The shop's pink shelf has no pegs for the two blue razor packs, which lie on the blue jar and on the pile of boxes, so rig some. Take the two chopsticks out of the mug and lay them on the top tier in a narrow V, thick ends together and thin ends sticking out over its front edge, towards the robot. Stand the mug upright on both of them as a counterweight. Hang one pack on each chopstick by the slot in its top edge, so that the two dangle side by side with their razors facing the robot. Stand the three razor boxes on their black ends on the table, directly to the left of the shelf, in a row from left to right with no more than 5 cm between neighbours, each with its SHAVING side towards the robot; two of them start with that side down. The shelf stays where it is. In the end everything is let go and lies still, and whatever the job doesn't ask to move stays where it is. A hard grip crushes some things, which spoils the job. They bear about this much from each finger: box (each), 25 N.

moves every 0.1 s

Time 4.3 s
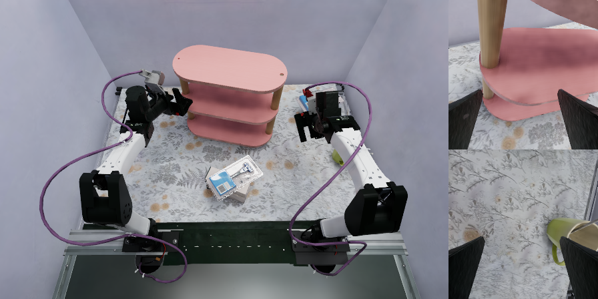C559 R584695386511576564596475513091 L460674413554517582583474451091

R517494502500508497460
R534487503500515494460
R555474511501524492470
R570460519504531491500
R566455524508529491500
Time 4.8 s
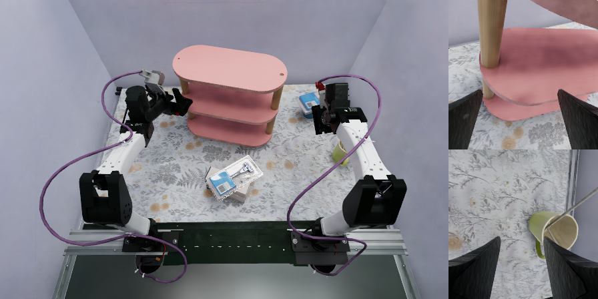C559 R595692388524577560596471499051 L460674413554517582583474451091

R557459521508525493500
R538471514506517495500
R526477512505512497500
R516484507504508498500
R510487504503506498500
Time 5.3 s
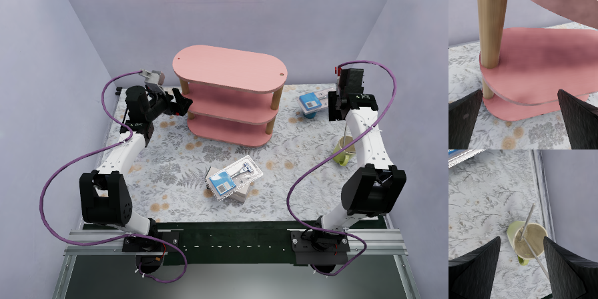C559 R609683394539572558592466480051 L460674413554517582583474451091

R508488502503505498500
R508488502503505498500
R507488503503505498500
R507488503504504498500
R506489503503504499500
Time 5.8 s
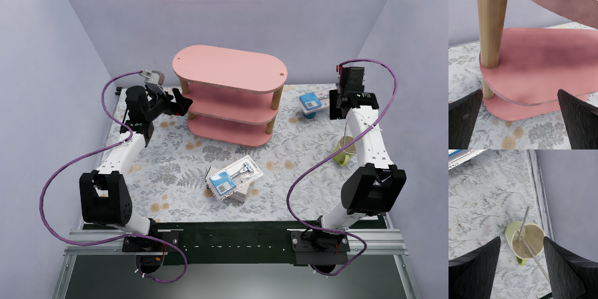C559 R610681395541571558591466477051 L460674413554517582583474451091

R505494501502503499500
R503495501
R502499500
hold
hold
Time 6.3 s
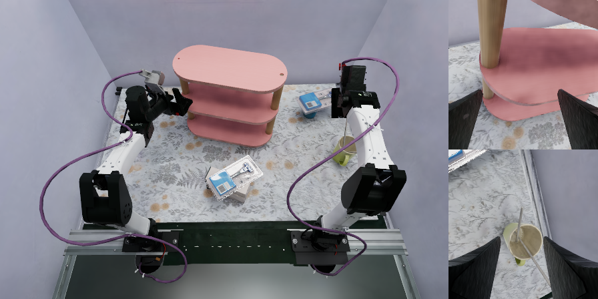C559 R611680395543569558590465474051 L460674413554517582583474451091

hold
R501504507502499501479
R503507514504499502479
R507514520505500503485
R509522524504500504500
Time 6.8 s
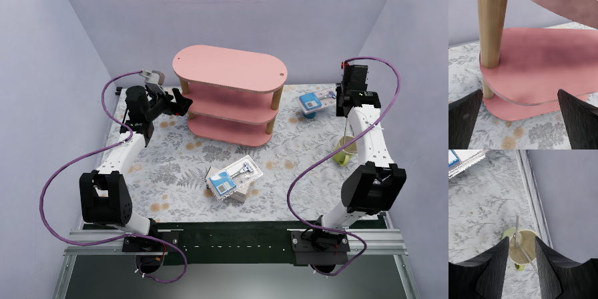C559 R614680397545567559590466471030 L460674413554518582583474451091

R508526521502500504500
R505528517500500504500
R501524510499499504500
R499520506499498504500
R497515503499498503500
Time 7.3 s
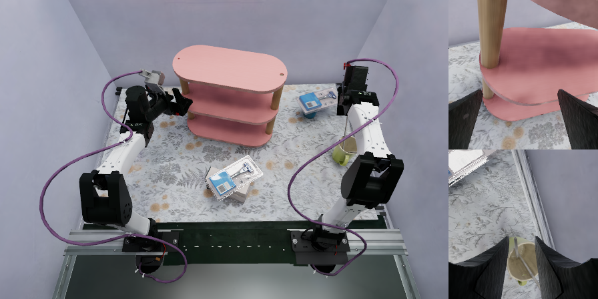C559 R617686402545568558589467469030 L460674413554518582583474451091

R496513502499498503500
R494512502499497503500
R494512502499497503500
R494512502499497503500
R494512501499497503500
R495511501499498502500
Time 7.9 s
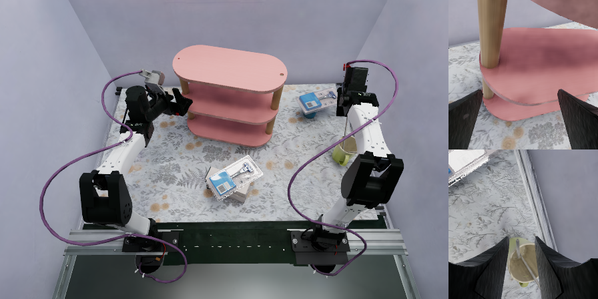C559 R617688402543569558590469470030 L460674413554518582583474451091

R496507501
R498502501
R499499501
hold
hold
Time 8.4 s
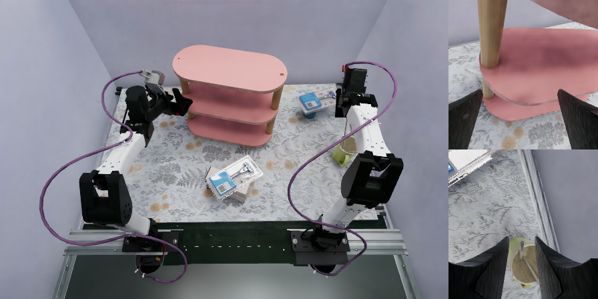C559 R616689402542569558591470471030 L460674413554518582583474451091

hold
R499500499500500500494
R499500499500500500494
R500500499500500500488
R500498500500500500488
R500498500500500500488
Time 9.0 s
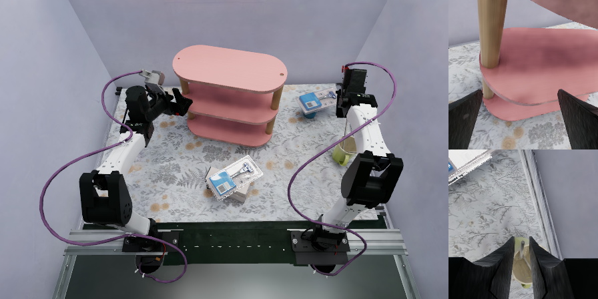C559 R616689402542570558591470471015 L460674413554518582583474451091

R500498500500500500491
R500498500500500500493
R500498500500500500494
R500498500
R500498500
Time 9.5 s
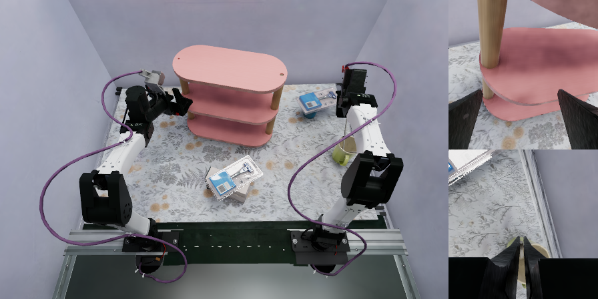C559 R616689402542570558591470470004 L460674413554518582583474451091

R500498500
R500498500
R500498500500500500504
R500498500
R500498500
R500498500
R500498500
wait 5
R500493494497499500500
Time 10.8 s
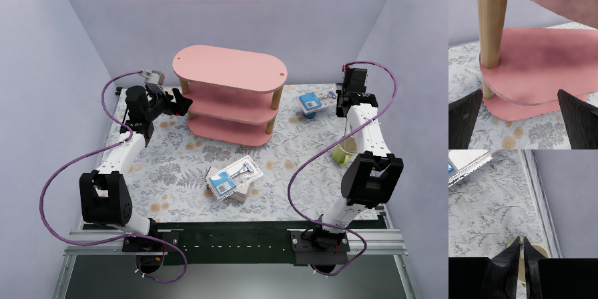C559 R616689402542570558591470470003 L460674413554518582583474451091

R499486488495499500500
R498470487495499500500
R498461487495498499500
R498454488496498499500
R499454488496498499500
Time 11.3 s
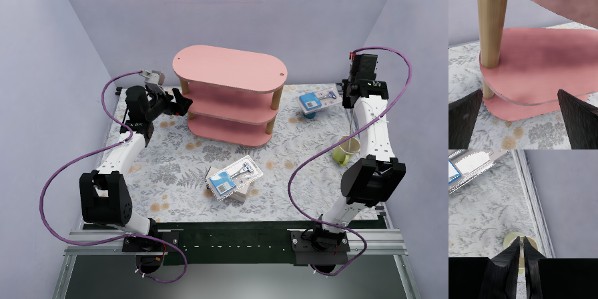C559 R616672400542569559591470470003 L460674413554518582583474451091

R500453493497497498500
R502452497499497497500
R494447506506492491500
R486443511511488486500
R466447508515482480500
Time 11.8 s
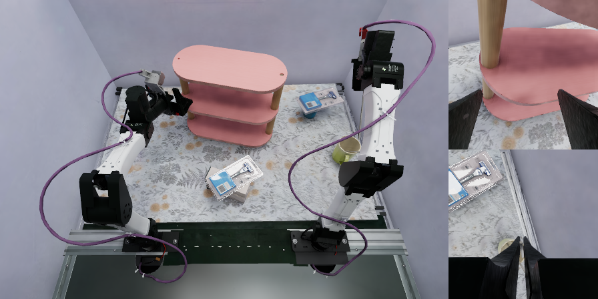C559 R614651403542561567590466474003 L460674413554518582583474451091

R449443507519477475500
R437442499521474473500
R436438493523473473500
R438439493523474473500
R439447494522474473500
